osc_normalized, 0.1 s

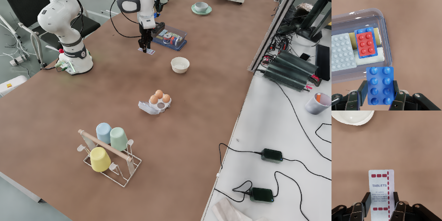R 349 -298 121, 1 -2 -100, 1 -100 2, 43. L 194 86 126, 0 1 -100, -98 20 0, 46. Camera 884 -1138 848, -24 54 -81, 89 46 4

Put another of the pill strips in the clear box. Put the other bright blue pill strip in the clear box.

[0.004, 0.040, 0.003, 0.000, 0.000, 0.000, 0.93, 0.028, -0.078, -0.029, -0.001, 0.000, 0.030, 0.86]
